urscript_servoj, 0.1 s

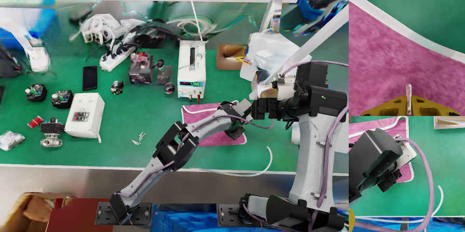R joints -13 78 98 -84 -6 -11, 277 -275 308, 46 0 -89, -1 -100 -1, 94. L joints -52 144 123 -48 1 1, 346 -222 23, 20 -30 -93, -81 -59 1, 2. Camera -86 35 887, 51 1 -86, 1 -100 0
servoj([-0.2257, 1.3586, 1.7117, -1.4602, -0.1114, -0.1959]) # right
rq_move(0) # right
servoj([-0.9096, 2.5145, 2.1519, -0.8382, 0.0218, 0.0211]) # left
rq_move(248) # left

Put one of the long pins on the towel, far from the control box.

servoj([-0.9113, 2.5321, 2.1727, -0.8189, 0.0080, 0.0249]) # left
rq_move(255) # left
